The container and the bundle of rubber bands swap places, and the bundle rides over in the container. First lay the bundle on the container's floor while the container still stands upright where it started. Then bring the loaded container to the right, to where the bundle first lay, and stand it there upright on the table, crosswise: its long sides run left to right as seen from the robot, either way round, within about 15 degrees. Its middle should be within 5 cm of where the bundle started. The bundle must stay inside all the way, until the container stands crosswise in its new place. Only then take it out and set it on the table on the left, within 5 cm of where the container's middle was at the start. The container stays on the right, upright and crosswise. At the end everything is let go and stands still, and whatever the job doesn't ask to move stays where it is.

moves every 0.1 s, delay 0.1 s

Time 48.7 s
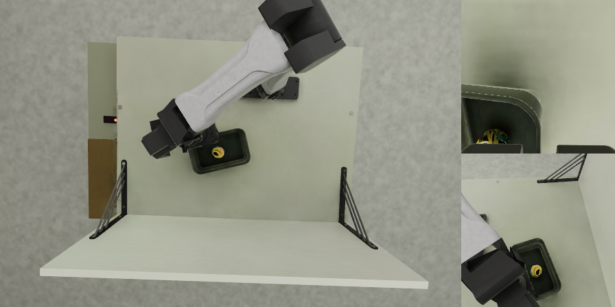C595 R493664250506598483479518596002

R469509513500515500500
R468514513500517500500
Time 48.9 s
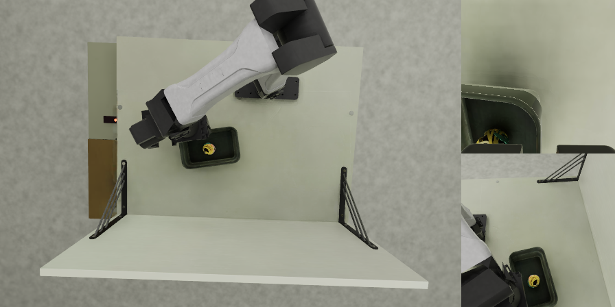C595 R488664253504598482487518597002

R474513509500513500500
R479520506500511501500
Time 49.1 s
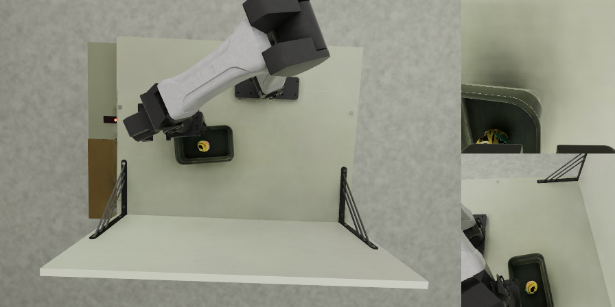C595 R485666255503598482495518598002

R485525502500508501500
R491527501500505500500
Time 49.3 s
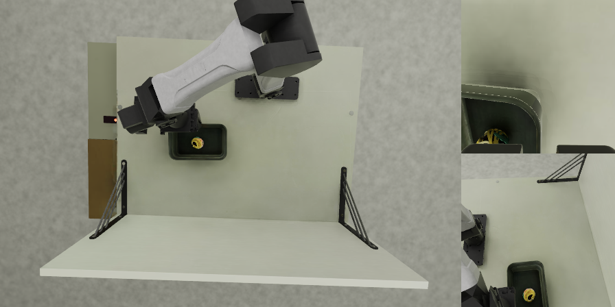C595 R481668256502598482500518598002

R497528502501504499500
R501523503
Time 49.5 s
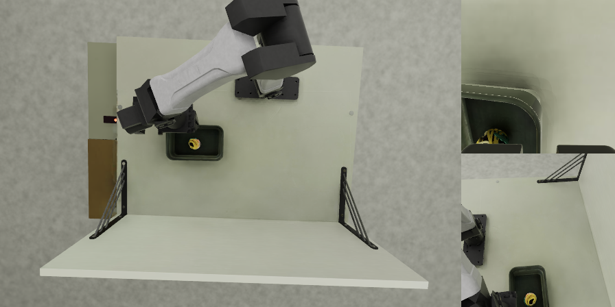C595 R480671256500598481502519598002

R501518502
R501514502501501499529
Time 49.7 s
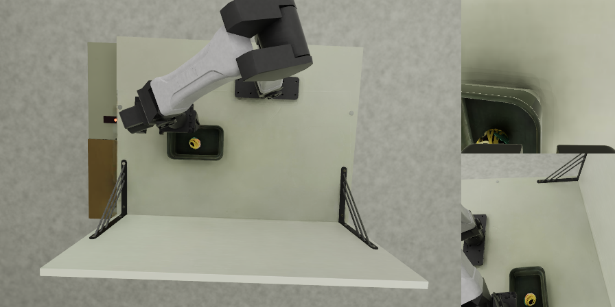C595 R480673256500598481502519598002

R502512503501501499529
R504511503501501498521
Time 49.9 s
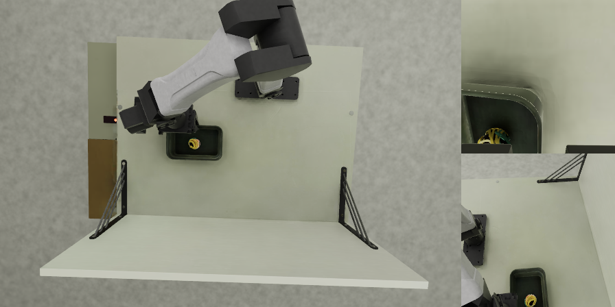C595 R479673256499598481502519598021

R505511504501501498500
R506511504502501497500
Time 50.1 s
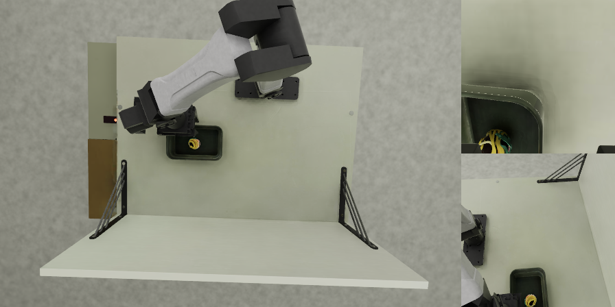C595 R478673256499598481502519598032

R506509504502501497500
R503506502
